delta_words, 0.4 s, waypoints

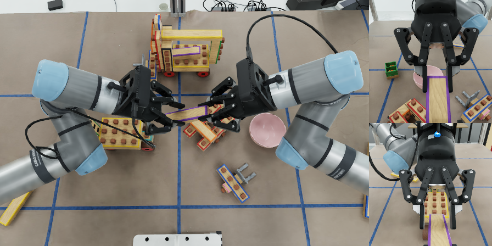R 50 555 235, -80 60 0, 0 0 100, 32. L -9 571 235, 82 58 0, 0 0 -100, 47. Camera 805, 0 94 35, 100 0 0

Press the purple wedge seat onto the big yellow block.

R right 0 tipaway 0 close 32 L right 1 down 3 tipaway 0 close 40
